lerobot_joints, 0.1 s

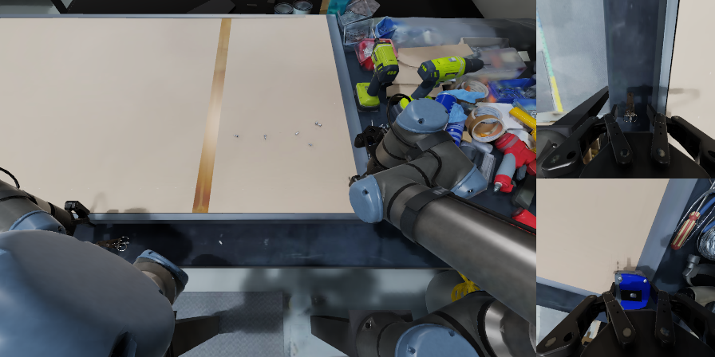R joints -70 -86 -133 -51 90 0, 394 -301 43, -1 0 -100, 33 -94 0, 63. L joints -31 -72 -146 -52 90 -32, 256 474 30, 0 0 -100, 100 0 0, 60. Camera 88 -11 692, 46 -1 -89, 0 -100 1
{"right_j1.pos": -69.7, "right_j2.pos": -85.9, "right_j3.pos": -133.1, "right_j4.pos": -51.2, "right_j5.pos": 90.4, "right_j6.pos": 0.0, "right_grip.pos": 72, "left_j1.pos": -30.9, "left_j2.pos": -71.6, "left_j3.pos": -146.2, "left_j4.pos": -51.9, "left_j5.pos": 90.3, "left_j6.pos": -31.7, "left_grip.pos": 68}

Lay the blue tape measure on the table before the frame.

{"right_j1.pos": -69.6, "right_j2.pos": -85.3, "right_j3.pos": -132.7, "right_j4.pos": -52.0, "right_j5.pos": 90.4, "right_j6.pos": -0.1, "right_grip.pos": 45, "left_j1.pos": -30.9, "left_j2.pos": -71.6, "left_j3.pos": -146.2, "left_j4.pos": -51.9, "left_j5.pos": 90.3, "left_j6.pos": -31.7, "left_grip.pos": 69}
